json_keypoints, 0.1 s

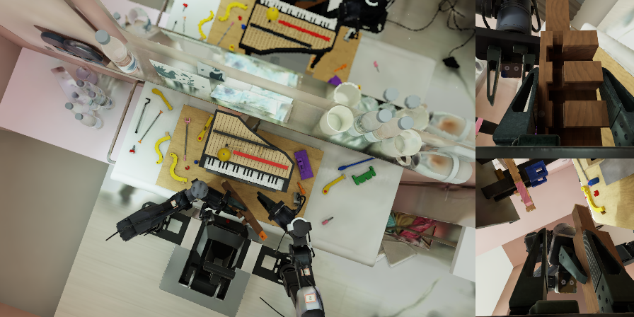R 289 -57 249, 36 89 -27, -37 -12 -92, 31. L 213 -12 222, -12 -99 -3, -58 10 -81, 49. Camera 329 46 1296, 6 2 -100, 36 -93 0
{"right": {"points": [245.2, -164.5, 281.2, 298.3, -54.2, 272.9, 279.4, -60.6, 225.6]}, "left": {"points": [227.9, 107.5, 225.4, 193.1, -8.2, 193.9, 233.0, -14.9, 249.7]}}

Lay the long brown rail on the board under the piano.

{"right": {"points": [258.2, -179.1, 282.5, 320.7, -75.4, 262.9, 299.7, -84.0, 217.2]}, "left": {"points": [229.3, 101.3, 216.1, 196.9, -13.8, 186.0, 234.7, -21.3, 227.6]}}
